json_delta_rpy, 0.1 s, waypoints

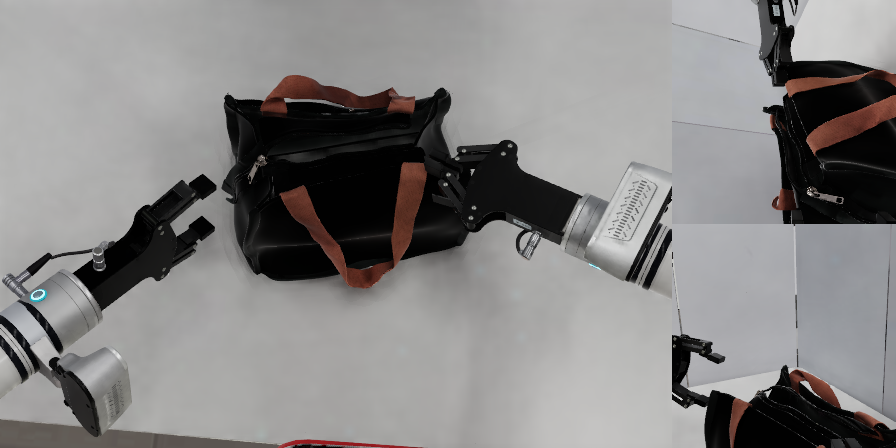R 401 -42 185, 40 89 -21, 91 -41 0, 4. L 335 181 181, 72 -61 -33, -34 10 -93, 59. Camera 104 30 1000, 27 2 -96, 9 -100 0

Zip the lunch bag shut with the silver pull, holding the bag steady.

{"right": {"position": {"x": -2.0, "y": -4.8, "z": -17.5}, "rotation": {"roll": -2.8, "pitch": 1.1, "yaw": -0.4}, "grip": 0.05}, "left": {"position": {"x": 5.6, "y": 8.2, "z": 1.1}, "rotation": {"roll": 4.3, "pitch": -2.6, "yaw": 1.3}}}
